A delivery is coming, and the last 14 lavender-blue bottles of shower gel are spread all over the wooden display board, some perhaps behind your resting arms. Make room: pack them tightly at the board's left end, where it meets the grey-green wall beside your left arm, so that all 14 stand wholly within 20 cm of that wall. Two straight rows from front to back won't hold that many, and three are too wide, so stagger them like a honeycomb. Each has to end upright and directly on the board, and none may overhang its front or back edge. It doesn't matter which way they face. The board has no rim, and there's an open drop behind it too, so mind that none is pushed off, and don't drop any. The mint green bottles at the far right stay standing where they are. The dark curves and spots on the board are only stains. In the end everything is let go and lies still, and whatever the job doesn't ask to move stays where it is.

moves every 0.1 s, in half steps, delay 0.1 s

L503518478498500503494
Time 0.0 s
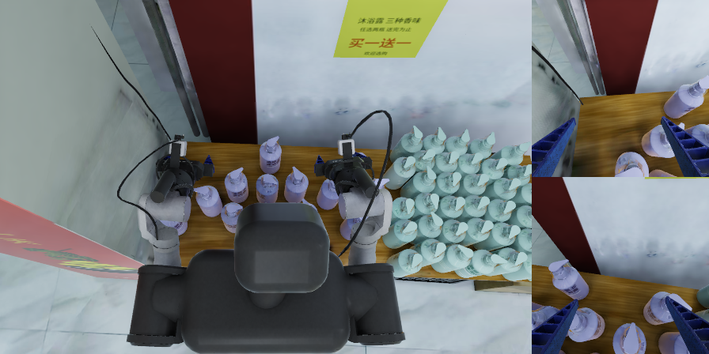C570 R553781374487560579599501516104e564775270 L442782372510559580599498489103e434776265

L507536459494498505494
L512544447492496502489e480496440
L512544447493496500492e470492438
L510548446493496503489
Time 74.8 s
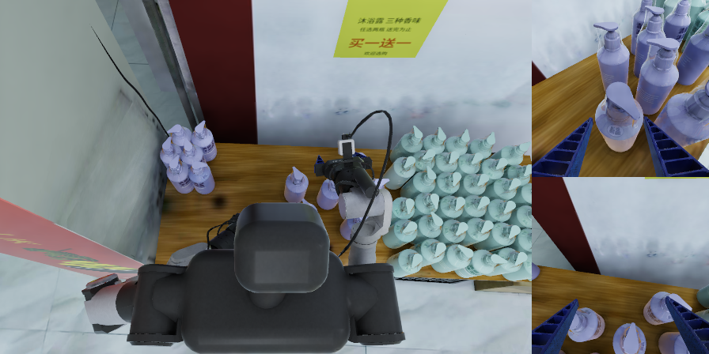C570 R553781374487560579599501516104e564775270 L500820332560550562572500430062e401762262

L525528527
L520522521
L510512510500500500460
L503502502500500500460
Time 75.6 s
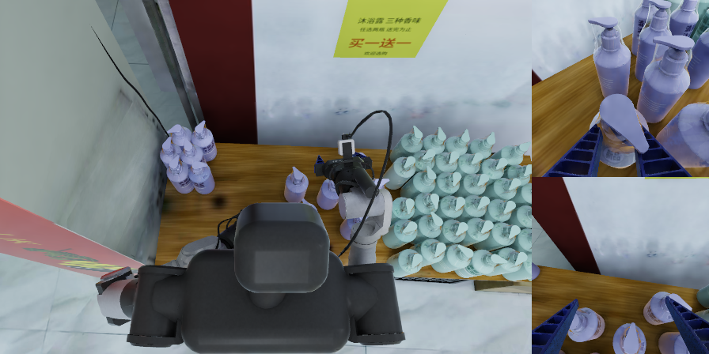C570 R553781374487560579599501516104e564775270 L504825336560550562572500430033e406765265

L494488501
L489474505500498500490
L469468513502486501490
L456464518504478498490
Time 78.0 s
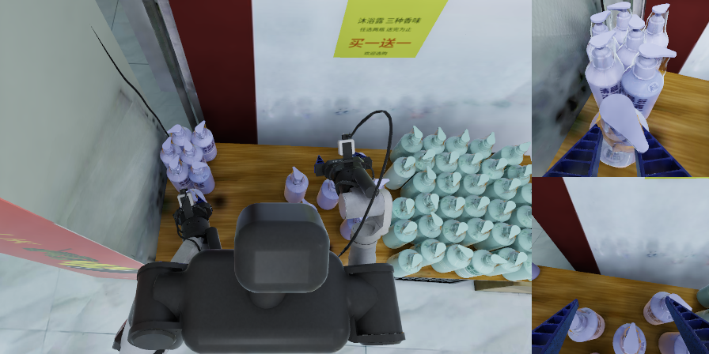C570 R553781374487560579599501516104e564775270 L433821351473552581595500532033e422770238

L460490516503482502490
L466492518503486502490
L461496517503484499490e496508527
L458492519504484501490e491506530
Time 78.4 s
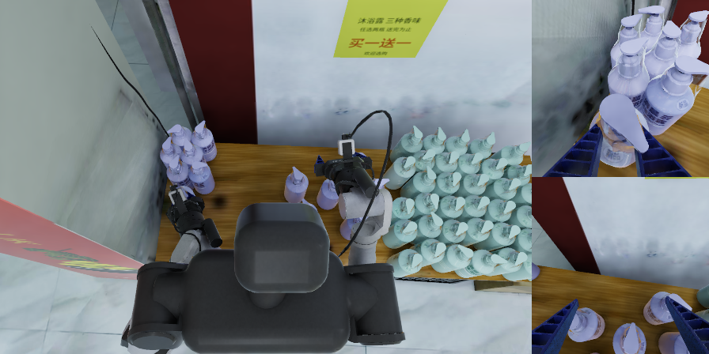C570 R553781374487560579599501516104e564775270 L424822353461552576589500545033e426772241

L473492515503490502490
L478492514503490502490
L478492514503490502490
L480490515503492502490e487502523
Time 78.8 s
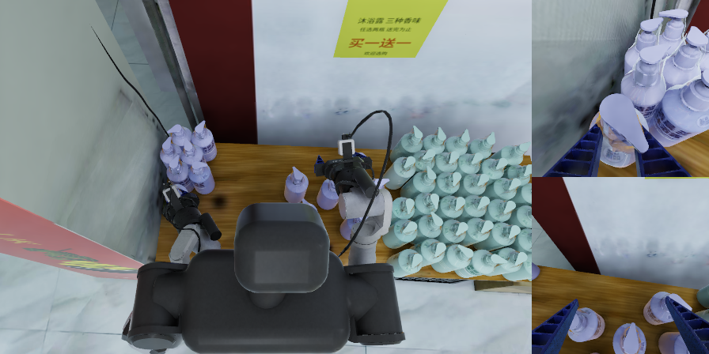C570 R553781374487560579599501516104e564775270 L418823355454551573585501553033e425773245

L482492512503494499490e482500522
L488492511502496501490
L488492511503494502490
L484490513503494502490
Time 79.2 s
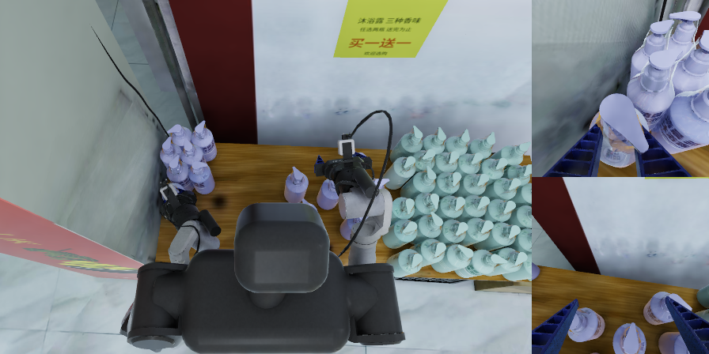C570 R553781374487560579599501516104e564775270 L416823356452552571583501556033e424773248

L485490511504494501490e489500516
L490490508e486498513
L497492508
L500492507
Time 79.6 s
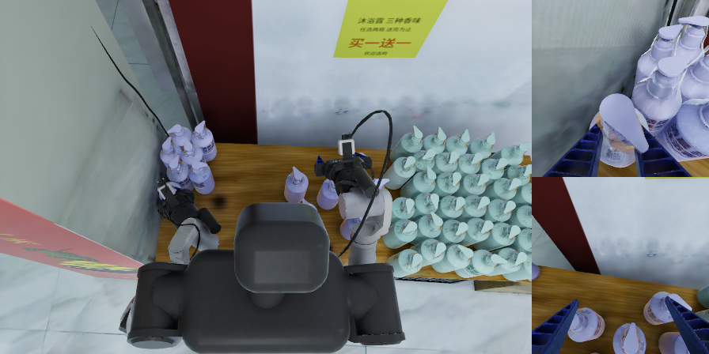C570 R553781374487560579599501516104e564775270 L414823357449551570581500559033e423773250

L498490506
L498490506
L500490507
L500490507
L499494504
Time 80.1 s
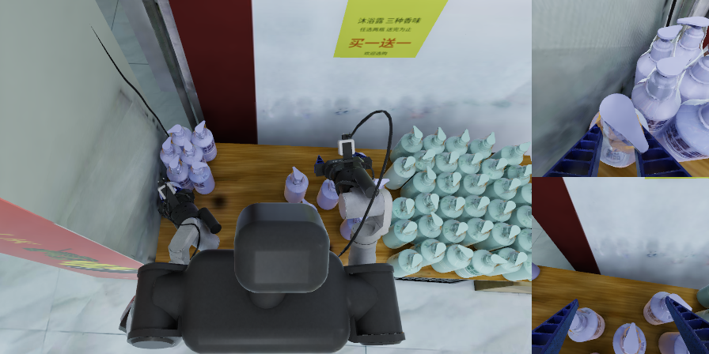C570 R553781374487560579599501516104e564775270 L414823357449550570581500559033e423773250

L499496502
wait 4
L488502506
L480504511
L480506511
